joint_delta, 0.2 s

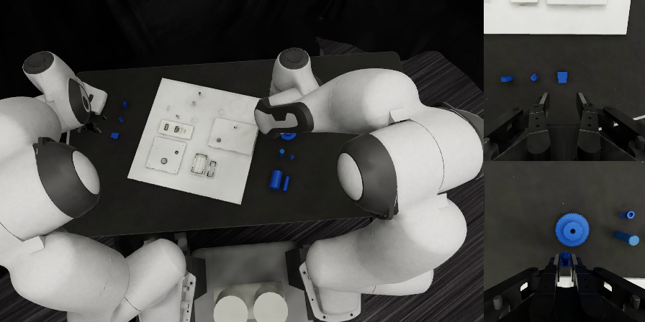R joints -8 12 20 -140 -8 151 79, 472 -146 75, -1 0 -100, -96 28 1, 13. L joints 31 11 -11 -133 4 144 80, 490 424 111, -1 0 -100, -95 31 1, 38. Camera 20 7 1091, 30 -2 -95, -9 -100 -1

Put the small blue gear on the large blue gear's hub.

R472463500449525518445487 L500500500500500500500501
